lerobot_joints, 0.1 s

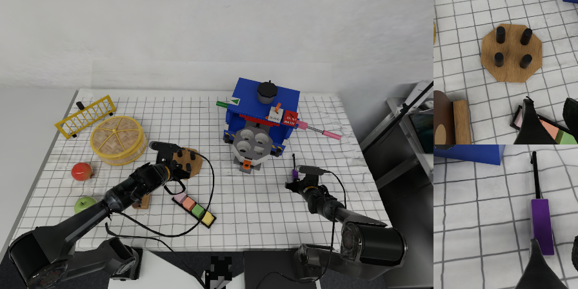R joints -6 79 -15 -2 -12 2, 282 -330 59, 67 -7 -74, -11 -99 0, 32. L joints -43 68 -52 24 50 -43, 260 152 200, 54 -10 -83, -18 -98 0, 32. Camera -104 22 910, 55 -2 -84, 0 -100 2
{"right_j1.pos": -6.0, "right_j2.pos": 78.6, "right_j3.pos": -15.0, "right_j4.pos": -1.5, "right_j5.pos": -12.2, "right_j6.pos": 2.1, "right_grip.pos": 32, "left_j1.pos": -42.8, "left_j2.pos": 67.9, "left_j3.pos": -52.0, "left_j4.pos": 23.6, "left_j5.pos": 50.0, "left_j6.pos": -43.5, "left_grip.pos": 32}

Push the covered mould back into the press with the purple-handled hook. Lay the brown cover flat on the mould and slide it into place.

{"right_j1.pos": -6.0, "right_j2.pos": 79.1, "right_j3.pos": -14.1, "right_j4.pos": -0.5, "right_j5.pos": -15.0, "right_j6.pos": 1.4, "right_grip.pos": 32, "left_j1.pos": -38.9, "left_j2.pos": 50.2, "left_j3.pos": -41.1, "left_j4.pos": 21.4, "left_j5.pos": 56.7, "left_j6.pos": -39.7, "left_grip.pos": 32}
